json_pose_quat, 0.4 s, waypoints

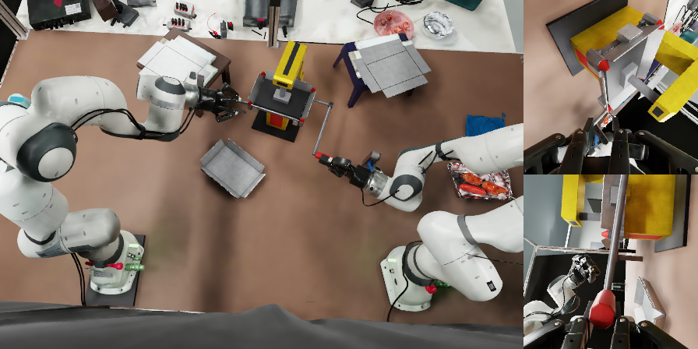R 340 -201 162, 41 91 2, 6 -1 -100, 25. L 488 97 246, 14 -88 -46, 72 -23 66, 26. Camera -145 14 1286, 35 0 -94, 5 -100 2
{"right": {"position": [0.340, -0.201, 0.162], "rotation": [0.694, -0.689, 0.126, -0.169], "gripper": 0.025}, "left": {"position": [0.488, 0.097, 0.246], "rotation": [0.499, 0.769, 0.370, -0.152], "gripper": 0.026}}

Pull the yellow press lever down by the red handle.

{"right": {"position": [0.400, -0.218, 0.291], "rotation": [0.686, -0.688, 0.173, -0.163], "gripper": 0.000}, "left": {"rotation": [0.499, 0.769, 0.370, -0.151]}}
